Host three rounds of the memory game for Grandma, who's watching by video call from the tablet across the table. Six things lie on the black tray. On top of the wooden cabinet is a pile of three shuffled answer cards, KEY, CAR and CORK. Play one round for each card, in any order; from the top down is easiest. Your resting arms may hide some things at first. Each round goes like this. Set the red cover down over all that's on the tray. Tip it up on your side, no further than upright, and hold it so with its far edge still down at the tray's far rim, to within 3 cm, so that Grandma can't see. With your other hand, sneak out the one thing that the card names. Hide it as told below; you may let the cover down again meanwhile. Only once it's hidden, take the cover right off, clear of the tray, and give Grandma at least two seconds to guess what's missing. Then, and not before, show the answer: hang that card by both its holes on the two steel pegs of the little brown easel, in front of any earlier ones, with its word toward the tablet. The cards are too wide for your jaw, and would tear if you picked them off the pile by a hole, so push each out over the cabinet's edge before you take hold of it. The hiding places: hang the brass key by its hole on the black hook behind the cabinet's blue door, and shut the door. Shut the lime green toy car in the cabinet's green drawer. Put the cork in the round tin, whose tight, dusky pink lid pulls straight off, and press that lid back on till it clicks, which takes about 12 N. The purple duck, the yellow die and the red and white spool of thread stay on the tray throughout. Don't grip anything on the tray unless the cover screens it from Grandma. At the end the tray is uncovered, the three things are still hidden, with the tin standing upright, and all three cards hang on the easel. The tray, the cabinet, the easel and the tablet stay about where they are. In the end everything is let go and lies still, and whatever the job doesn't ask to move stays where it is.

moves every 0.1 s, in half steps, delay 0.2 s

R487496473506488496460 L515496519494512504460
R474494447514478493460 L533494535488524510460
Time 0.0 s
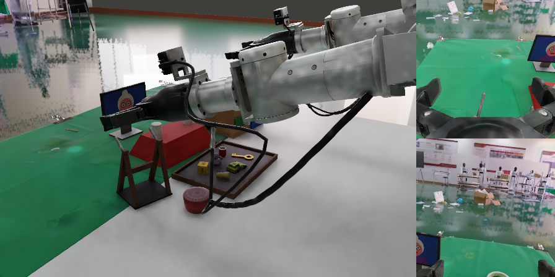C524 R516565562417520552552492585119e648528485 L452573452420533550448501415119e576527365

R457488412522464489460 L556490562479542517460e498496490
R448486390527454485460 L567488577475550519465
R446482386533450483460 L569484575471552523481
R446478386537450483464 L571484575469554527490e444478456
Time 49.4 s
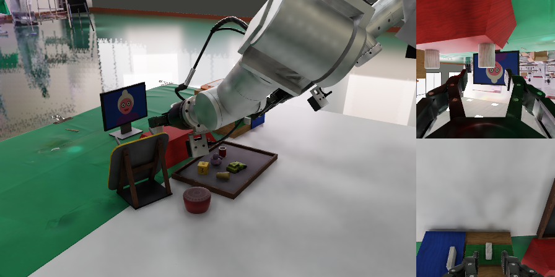C524 R540610536444572540438496422034e639516523 L466603494457539581588499547057e532522379

R488514510 L489524514498502502500
R475526521 L479548529498504502500
R469530527 L477548537
R469532527500500500500e485520479 L475540535498502502500
R481522515e497516482 L485522519
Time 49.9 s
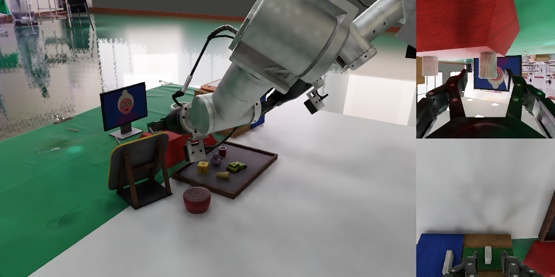C524 R537614539444573540438496421034e637517522 L463610499458539582589499546057e529522387

R500510508 L492508504
R502504500498502500466 L496502496500500500460
R500500500498500500466 L498500498500500500460
R500500500500500500478 L500500500500500500460
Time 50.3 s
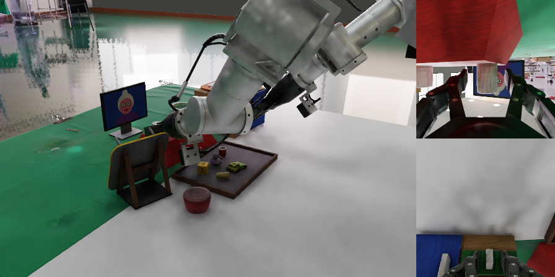C524 R534616541444573540438496421023e636519520 L462613502458539582589499546048e528522397

R500500500500500500491 L500500500500500500470
R498500500500500500491 L498502498500498500470
R498500500500500500491 L498502498500498500470
R521502483 L500470500502498498490
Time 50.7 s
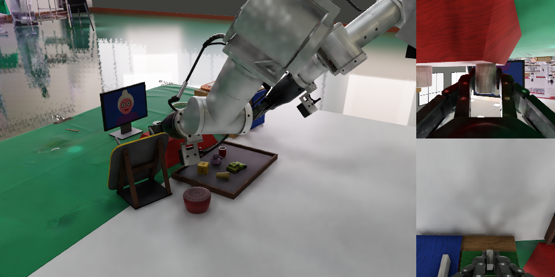C524 R534617541444573540438495421010e637519520 L462612502458539582589499546031e528522395

R541504466498500498491 L500438500
R556506454 L502420498
R558504452e549502472 L508422496504498496490
R556502454e549502468 L521444483504496496490e552520440
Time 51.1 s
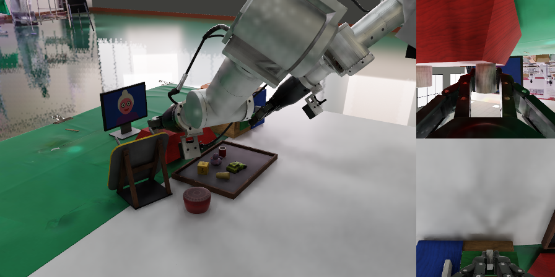C524 R540617536444573540438496422010e641519518 L462604501458540582589499546031e529522386

R550500460500500500491 L531458475504496498490e570526449
R527500477 L552484452502494498490
R510500490 L568492439502492498490
R502500498500500500525 L591500423500492496490
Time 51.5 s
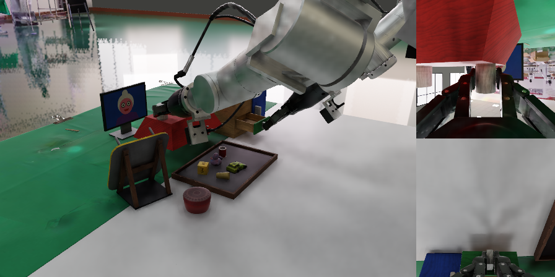C524 R549617529444573540438496421010e647519514 L468596496457539581588499547031e542525374

R502500498500500500525 L599500414500490498490
R500500498500500500520 L601498412500490500490
R502500498500500500506 L601498414500492500490
R506476492 L581500429500494500490
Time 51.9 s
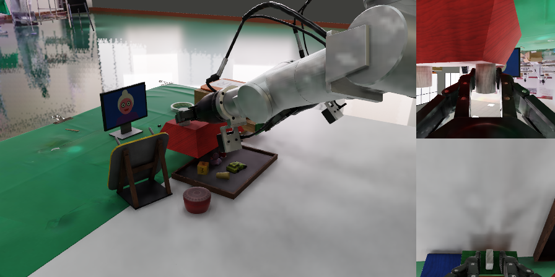C524 R549616529444573540438496421033e648519514 L488596480453540579585499552031e564526362

R513454486 L562504444502494500490
R513458476492506502511 L537514465
R509474466486510501511 L525528479
R508482446474520499508 L512548490
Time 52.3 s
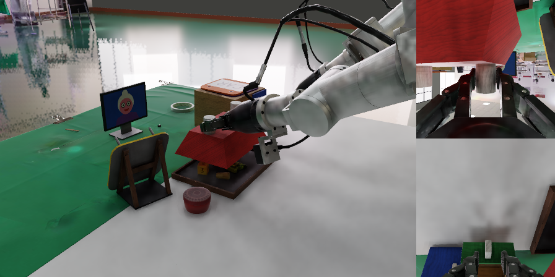C524 R551610526445574539437494423036e649518514 L501597468450539577583498555031e577522356

R509486428462532499500 L502564496
R503486416454538500500 L498558498
R507492416448542500500 L498544498
R499498416446544500500 L498520502
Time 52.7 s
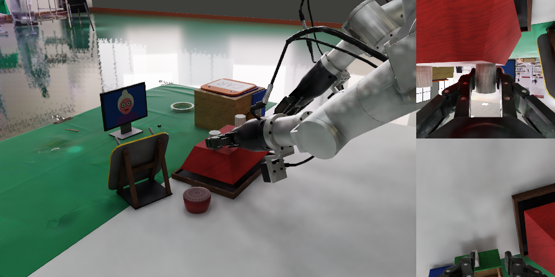C524 R554608512454583530422478441044e649520510 L503608466450540577583498555031e575523357

R491500418448544500500e483524463 L498504502
R477506417448544498500e476526459
R473514413446546498500
R459520416448546498500
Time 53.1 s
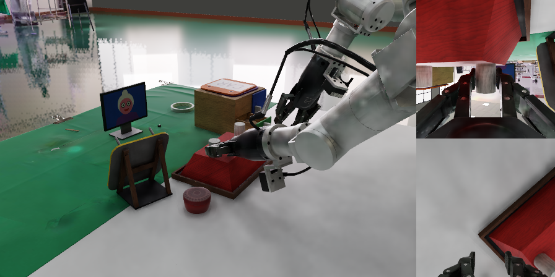C524 R554610492461592507409463481044e645525504 L503611466450539577583498555031e573524359

R455526412446544496500
R459522426456536498500
R468518447466528499500
R485510469480514497500
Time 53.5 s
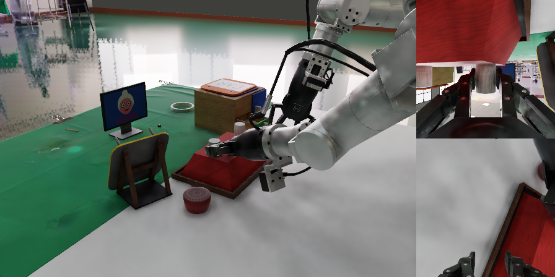C524 R546614473462591484409466523044e639529497 L503611466450539577583498555031e573524359

R496506496496504498500
hold
hold
hold
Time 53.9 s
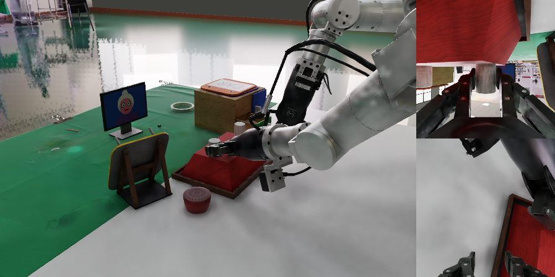C524 R544615469461590479410469532044e638530495 L503611466450539577583498555031e573524359

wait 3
L492478504496498494490
L482456505492498490490
L472444511489498482490
L463446517485498475490
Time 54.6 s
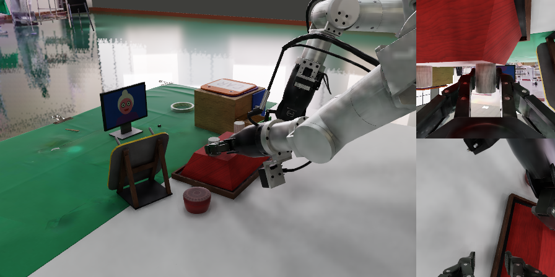C524 R544615469461590479410469532044e638530495 L502608467452544575583497555031e575524359

L457446522485500475490
L453450526485500477490
L453462528483500475490
L455468528483500473490
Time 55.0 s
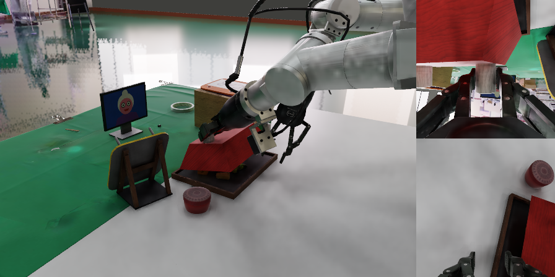C524 R544615469461590479410469532044e638530495 L497601470463563568582488556031e576527366

L447474528483500473490
L445478530481500473490
R485504519492510500500 L449484530481500471490
R471508537484518499500 L455486532483500471490
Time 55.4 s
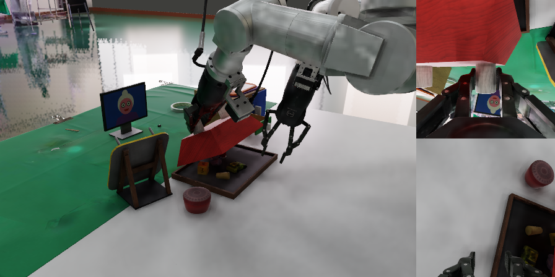C524 R544615469461590479410469532044e637530496 L490598474478579558578478559031e557531383

R454514558474528499500 L455494530481500471490
R446520560464534497500 L457500530479500471490
R442520562460536497500 L457504528481498469490e383418586
R442518558460536497500 L459506528481498469490e389396588
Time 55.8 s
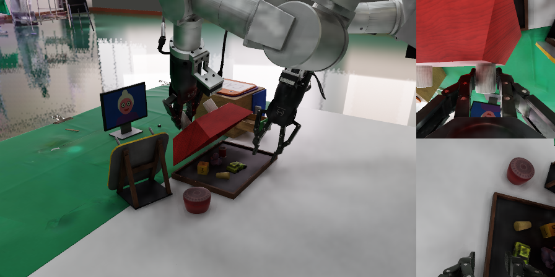C524 R536617474458584467417479552044e632530499 L483597479497589546572471562031e533523401

R452514544466530497500 L464514511481498475490
R461508527472524499500 L480512507487500479490
R479504513484512499500 L494506504492500488490
R496502508 L500500498496498496490
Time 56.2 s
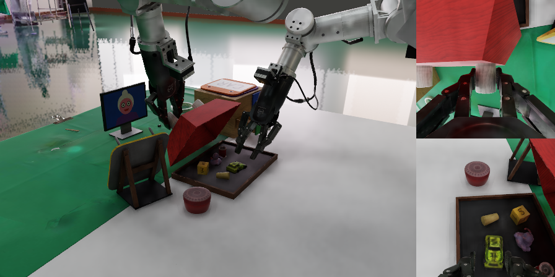C524 R526619481451575455430496571044e624529503 L477600483513592536567465566031e517507416

hold
hold
hold
hold
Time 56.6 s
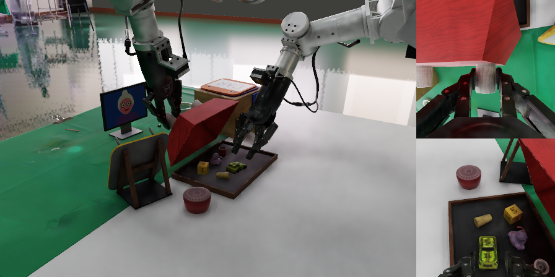C524 R525620482451574455431498572044e622529504 L477599484514593535566465567031e514502420

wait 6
R492518490
R483536477
R483536475
R487530481
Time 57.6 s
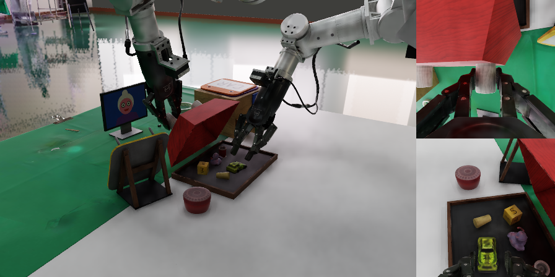C524 R523623480450574455431498572044e620530503 L477599483514593535566465567031e514502420

R492516492
R496504496
R498502502502500500460
R498502502502500500460
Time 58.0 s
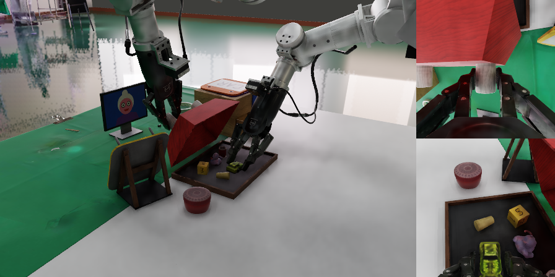C524 R522626477450574454431498572044e617530501 L477599483514593535566465567031e514502420

R502502498502498500468
R502502498500498500469
R502502498500500500469
hold
